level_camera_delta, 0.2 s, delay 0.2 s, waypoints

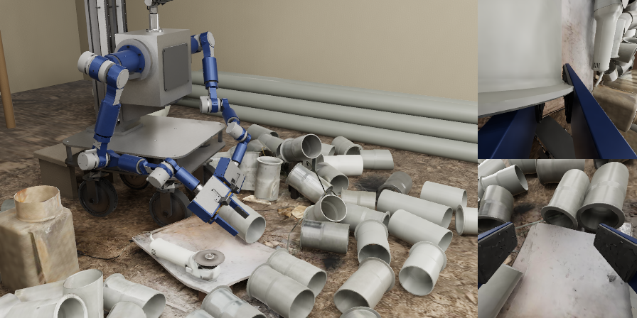R 1 765 1467, 76 63 -17, -40 24 -89, 86. L -81 813 1704, -35 69 -63, -40 -72 -57, 14. Camera 967, 0 34 94, 100 0 0

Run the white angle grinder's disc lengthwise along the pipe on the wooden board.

R467480515485486504501 L500501501500499500486
